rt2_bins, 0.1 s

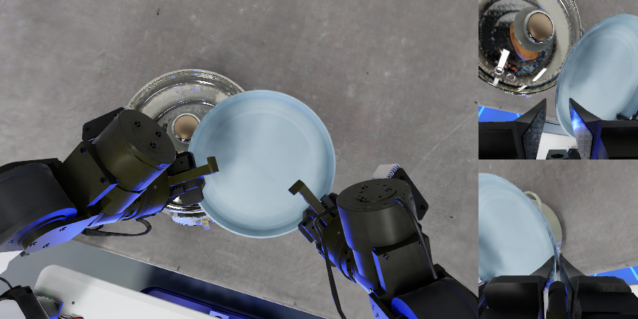R 278 -76 249, 30 35 -89, -42 -78 -45, 4. L 268 86 255, 31 -35 -89, 44 -77 46, 28. Camera 208 2 799, 20 6 -98, 29 -96 0

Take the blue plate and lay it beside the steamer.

0 128 128 128 128 128 128 255 129 127 126 128 128 128 179
